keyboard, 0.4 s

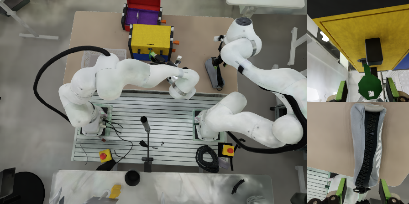R 408 1017 452, 3 98 -17, 98 1 21, 50. L -12 997 512, -69 -4 72, -6 100 -1, 59. Camera 1164, 0 98 22, 100 0 0

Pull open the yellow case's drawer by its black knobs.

R> x1 L> a1 r3 s13 k1 l12 x1
